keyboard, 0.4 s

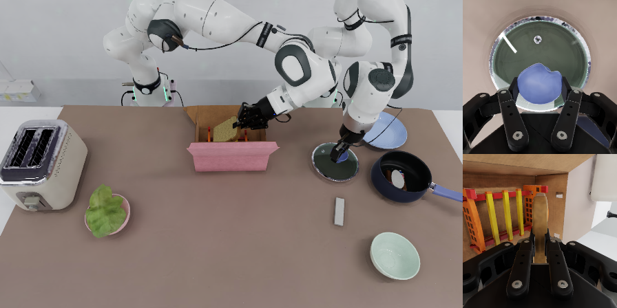R 33 750 652, -74 67 -2, -67 -74 -2, 14. L 394 835 596, 0 100 0, 72 0 70, 61. Camera 900, 1 81 58, 100 -2 0

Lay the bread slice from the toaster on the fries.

R> f7 x1 L> x41
